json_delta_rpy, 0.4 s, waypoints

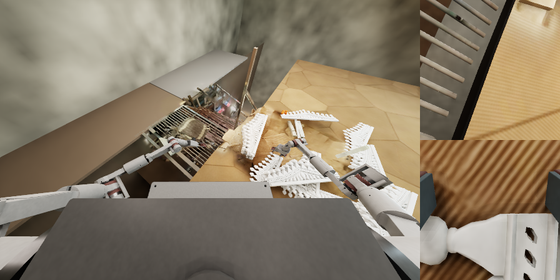R 645 -608 12, 31 -23 -92, -60 -80 0, 63. L 635 72 145, 37 -50 -78, -21 -87 45, 78. Base. Camera 114 -1 956, 59 0 -81, 0 -100 0

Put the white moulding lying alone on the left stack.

{"right": {"position": {"x": -0.1, "y": 0.1, "z": -0.1}, "grip": 0.79}, "left": {"position": {"x": 0.0, "y": -0.1, "z": 0.2}}, "base": {"forward": -17.0, "left": 8.8, "turn_left": 0.7}}
